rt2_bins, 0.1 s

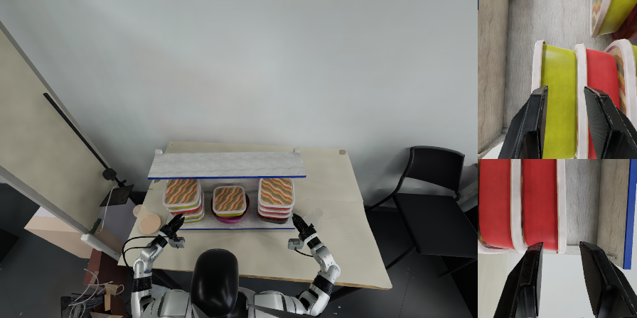R 311 -269 204, 87 50 2, -5 4 100, 29. L 313 199 187, 86 -52 -2, -3 0 -100, 28. Camera -78 -62 1016, 65 3 -76, 2 -100 -1

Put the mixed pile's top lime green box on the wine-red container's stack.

0 128 128 128 128 128 128 165 127 136 131 127 128 132 166
